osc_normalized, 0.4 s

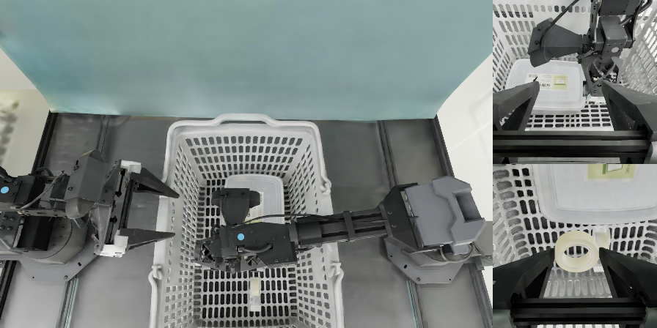R -63 18 136, 0 -3 -100, -2 -100 3, 42. L -7 136 308, -2 -91 -42, -100 1 4, 64. Camera -142 8 840, 40 -2 -92, 0 -100 2

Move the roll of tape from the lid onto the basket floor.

[-0.259, 0.121, -0.146, -0.001, -0.004, -0.006, -0.08, -0.006, -0.051, 0.069, 0.325, -0.005, -0.014, -1.00]
